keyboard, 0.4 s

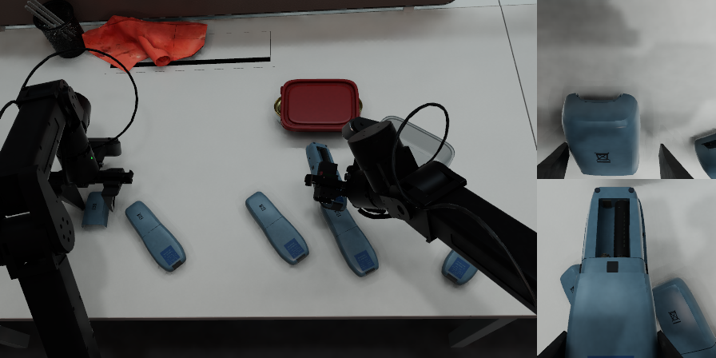R 49 762 350, -44 80 40, 88 48 -1, 52. L -390 862 374, -2 94 -34, 100 0 -5, 55. Camera 882, -7 90 44, 100 8 0

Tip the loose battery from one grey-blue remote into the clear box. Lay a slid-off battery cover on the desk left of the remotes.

R> a99 f37 s34 i17 q12 l13 x41 L> x1
